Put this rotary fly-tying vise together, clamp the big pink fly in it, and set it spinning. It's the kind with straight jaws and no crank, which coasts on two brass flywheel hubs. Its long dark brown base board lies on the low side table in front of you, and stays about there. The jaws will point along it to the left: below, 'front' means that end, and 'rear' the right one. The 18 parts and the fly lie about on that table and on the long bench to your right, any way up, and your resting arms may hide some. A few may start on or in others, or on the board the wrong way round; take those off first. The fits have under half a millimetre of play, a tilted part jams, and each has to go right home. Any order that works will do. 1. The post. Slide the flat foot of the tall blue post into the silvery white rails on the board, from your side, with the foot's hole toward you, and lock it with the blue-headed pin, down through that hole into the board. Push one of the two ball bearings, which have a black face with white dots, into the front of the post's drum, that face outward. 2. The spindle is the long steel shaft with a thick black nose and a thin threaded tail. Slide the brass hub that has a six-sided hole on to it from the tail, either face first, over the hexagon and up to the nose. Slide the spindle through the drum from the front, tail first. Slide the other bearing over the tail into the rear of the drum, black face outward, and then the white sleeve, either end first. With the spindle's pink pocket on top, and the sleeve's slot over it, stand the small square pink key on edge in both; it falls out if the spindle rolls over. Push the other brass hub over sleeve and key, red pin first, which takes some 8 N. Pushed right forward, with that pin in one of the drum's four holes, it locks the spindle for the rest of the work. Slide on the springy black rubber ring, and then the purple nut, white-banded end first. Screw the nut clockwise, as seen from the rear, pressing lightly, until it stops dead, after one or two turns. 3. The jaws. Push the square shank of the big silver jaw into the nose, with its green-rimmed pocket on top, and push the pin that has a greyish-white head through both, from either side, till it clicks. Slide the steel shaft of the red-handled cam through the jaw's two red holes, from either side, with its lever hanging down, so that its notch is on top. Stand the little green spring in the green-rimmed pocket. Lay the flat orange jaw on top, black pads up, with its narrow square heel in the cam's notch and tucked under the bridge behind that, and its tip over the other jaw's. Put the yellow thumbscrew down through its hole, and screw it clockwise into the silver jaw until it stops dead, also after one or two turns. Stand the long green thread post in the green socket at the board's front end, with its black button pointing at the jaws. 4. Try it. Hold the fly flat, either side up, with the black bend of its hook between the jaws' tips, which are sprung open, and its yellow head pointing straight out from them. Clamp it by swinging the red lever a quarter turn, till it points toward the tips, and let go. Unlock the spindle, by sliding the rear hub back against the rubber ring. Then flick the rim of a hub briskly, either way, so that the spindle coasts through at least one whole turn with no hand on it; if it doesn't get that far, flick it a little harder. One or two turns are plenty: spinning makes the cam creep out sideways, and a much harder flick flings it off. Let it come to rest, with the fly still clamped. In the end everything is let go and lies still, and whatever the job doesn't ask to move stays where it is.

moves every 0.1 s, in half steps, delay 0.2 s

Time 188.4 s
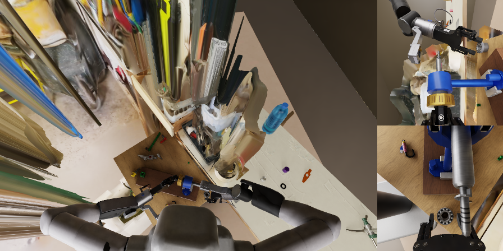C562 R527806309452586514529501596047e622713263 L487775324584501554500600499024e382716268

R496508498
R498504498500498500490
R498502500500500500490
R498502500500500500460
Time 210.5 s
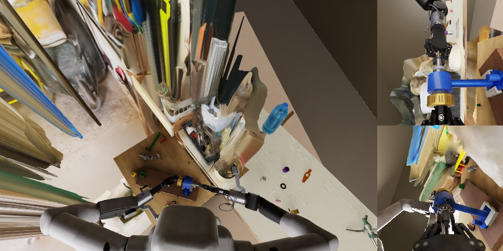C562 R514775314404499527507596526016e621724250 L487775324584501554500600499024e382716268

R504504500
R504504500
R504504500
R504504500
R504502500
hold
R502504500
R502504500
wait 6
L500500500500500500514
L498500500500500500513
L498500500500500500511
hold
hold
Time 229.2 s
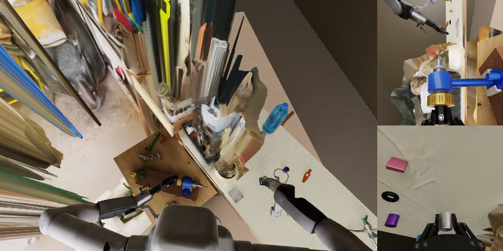C562 R602791326498586550400498500024e628684235 L487775324584501554500600499024e382716268

R480480495503500514490
R482478495505500512490
R490486497502500508490
R486490495503500510490
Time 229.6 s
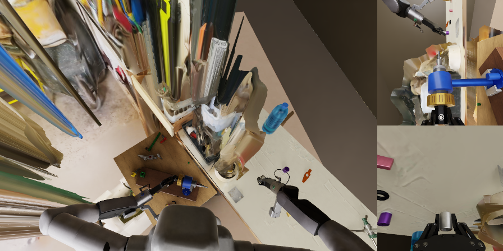C562 R597787326489585552401488499024e627680233 L487775324584501554500600499024e382716268

R480486495503500514490
R478484493503500514490
R478484495505500514490
R480486495505500514490
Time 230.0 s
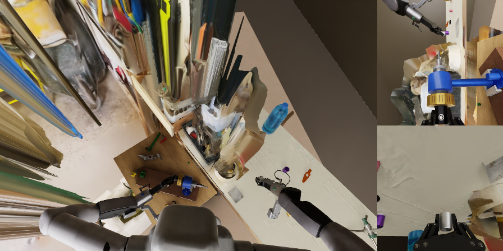C562 R593784324482582554402479499024e626676232 L487775324584501554500600499024e382716268

R480488495503502514490
R478486495503502514490
R474484493505500516490
R476486493505500516490
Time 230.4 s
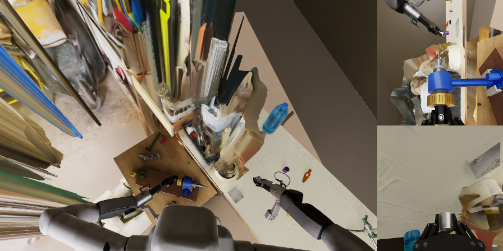C562 R589782323474579556405469499024e625674231 L487775324584501554500600499024e382716268

R482490495503500512490
R480490495503500514490
R476488495505500516490
R476488493505500516490
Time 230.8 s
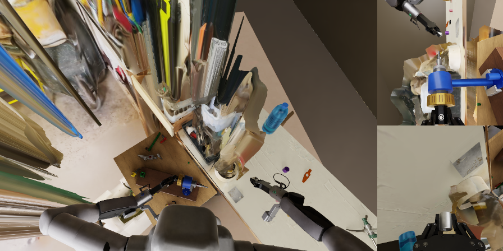C562 R584779322465574558409459497024e625673230 L487775324584501554500600499024e382716268

R474488493505500516490
R482490495503500512490
R482492493503500514490
R476490495505500516490
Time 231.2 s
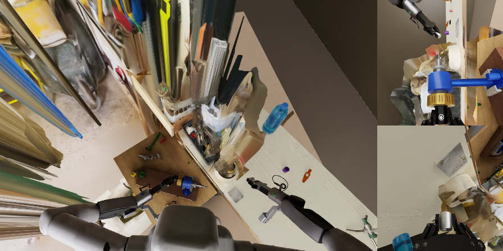C562 R578777321457568560414450496024e624672230 L487775324584501554500600499024e382716268

R476492493503500516490
R472492493503500518490
R482494495503500512490
R482498495503500512490
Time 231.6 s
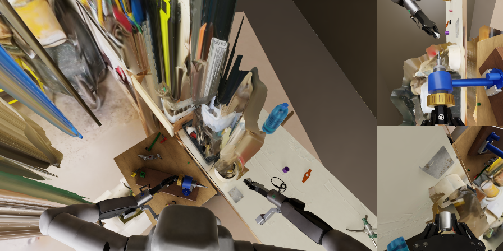C562 R573775319450561561420440494024e625673230 L487775324584501554500600499024e382716268

R476496495505500516490e506518498
R472496491505502520490
R472492495505502520490
R482496497503500512490
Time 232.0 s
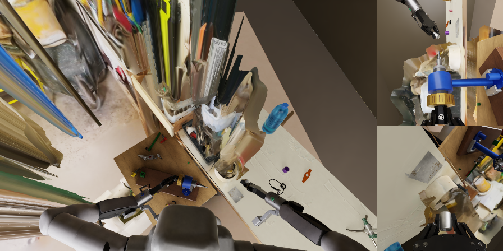C562 R569774318444554563427432492024e625675230 L487775324584501554500600499024e382716268

R482498497503500512490
R476498495503500516490
R472500491503500518490
R472500491505500518490
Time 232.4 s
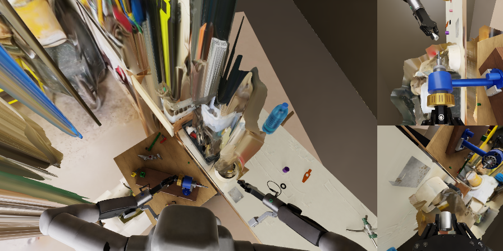C562 R564773317439546564434425490024e626678231 L487775324584501554500600499024e382716268

R482502493503500512490
R482502493501500512490
R476500495503500516490
R472502491503500518490
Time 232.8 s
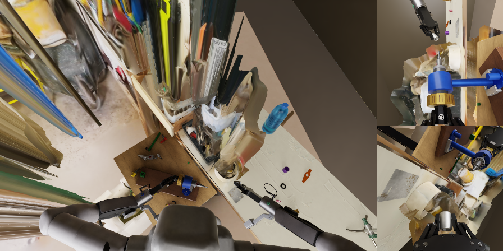C562 R559772316434537565442419488024e627682232 L487775324584501554500600499024e382716268

R472502491503500518490
R482502495503500512490
R482504495503500512490
R478504493503500516490
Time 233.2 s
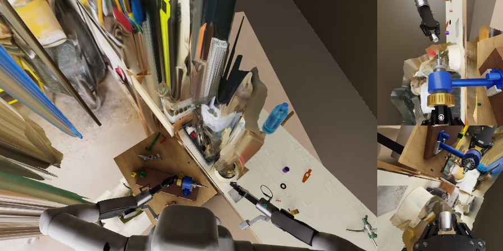C562 R554772315430528566452413486024e628687234 L487775324584501554500600499024e382716268

R472506491503500520490
R470506492503500520490
R480504493501500512490
R482504493503500510490
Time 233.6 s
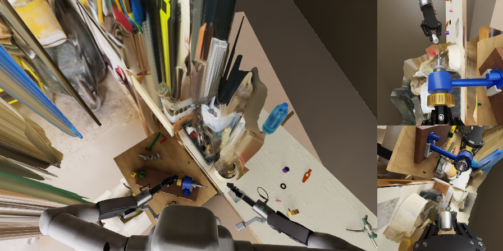C562 R550772313427518566462409483024e628694236 L487775324584501554500600499024e382716268

R478504495505500516490
R472508491503500520490
R472508491503500518490
R480506493501500512490
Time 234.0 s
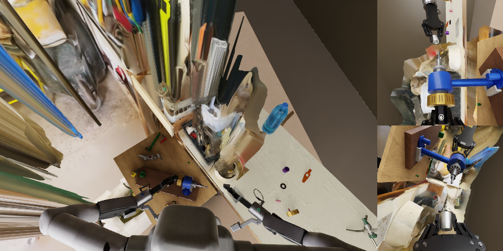C562 R545773312426509567472406481024e628700238 L487775324584501554500600499024e382716268

R482506495501500510490
R480506495503500512490
R478506495503500514490
R480506495503500514490
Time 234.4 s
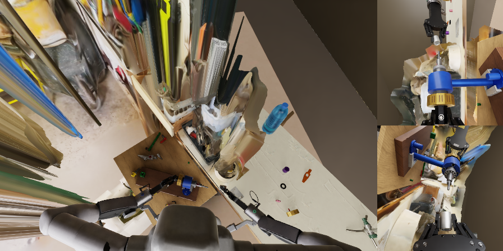C562 R541774311425501567480404479024e627707239 L487775324584501554500600499024e382716268

R482504495503500512490
R484506495501500510490
R490504497500500506490
R490502499500500504490
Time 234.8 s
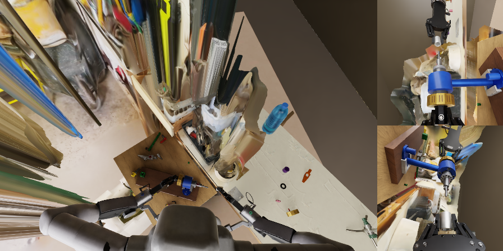C562 R537774310425493566489403477024e626714240 L487775324584501554500600499024e382716268

R488502501
R488502501500500504490
R488502501
R490500501
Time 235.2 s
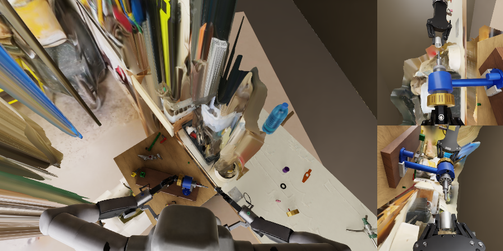C562 R535775310426491566491403477024e625716241 L487775324584501554500600499024e382716268

R490500501500502502490
R490500501
R488500499500500502490
R490500501
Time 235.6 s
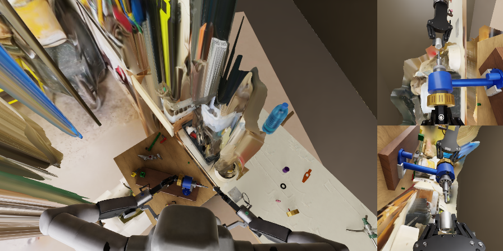C562 R533775310426490567492403477024e625718241 L487775324584501554500600499024e382716268

R490500501500500502490
R490500501502500504490
R490500501
R490502501
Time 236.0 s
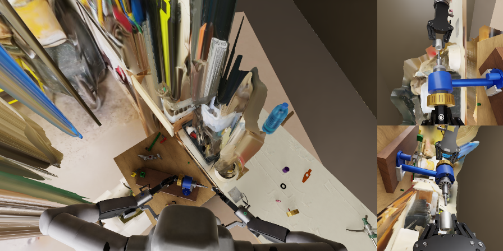C562 R531775310426489567494403476024e624720241 L487775324584501554500600499024e382716268

R490502501
R492500500
hold
hold
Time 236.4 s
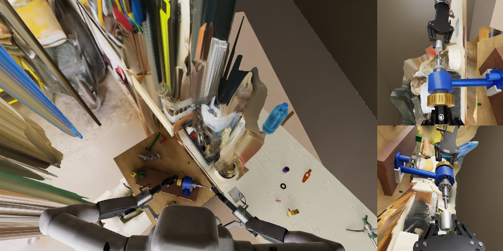C562 R530775311427488567494403476024e623721242 L487775324584501554500600499024e382716268

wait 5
R494498502500500502490
R490498503500502502490
R488500503
R488500501500504502490
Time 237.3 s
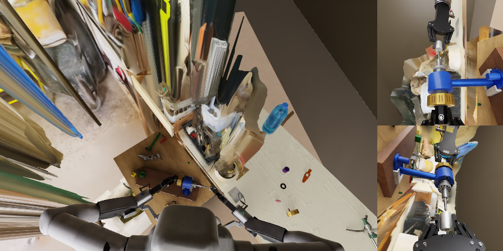C562 R529775311427487567495403476024e623722242 L487775324584501554500600499024e382716268

R490500501
R490500501
R494500500498502500490
R494500500
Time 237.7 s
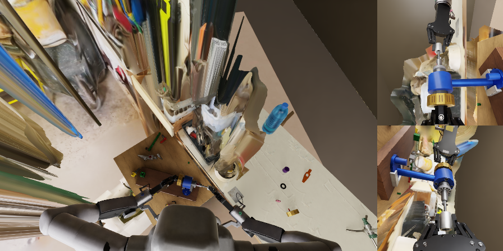C562 R527775311428486568495403475024e622724242 L487775324584501554500600499024e382716268

R492500500
R492502500
R492500500
R492500502
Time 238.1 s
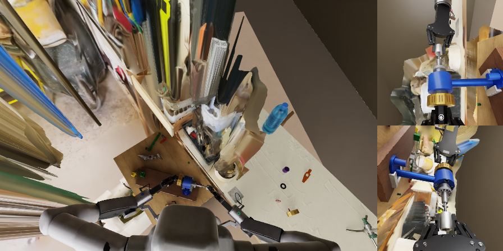C562 R525775312429487569495403476024e622725242 L487775324584501554500600499024e382716268

R492500502
R492500502
R490500503
R492500502
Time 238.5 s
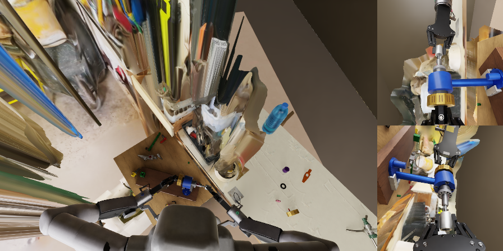C562 R524775312429487569495403476024e622726242 L487775324584501554500600499024e382716268

hold
hold
hold
hold
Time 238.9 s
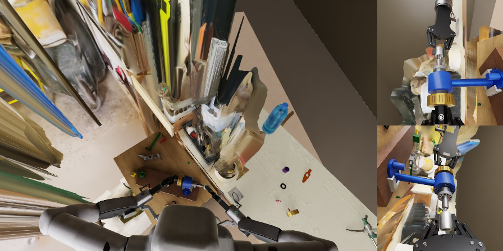C562 R522775312429487569495403476024e621727243 L487775324584501554500600499024e382716268

R498498502
R494498502
R490498503
R490500503
R492500502
R492500502
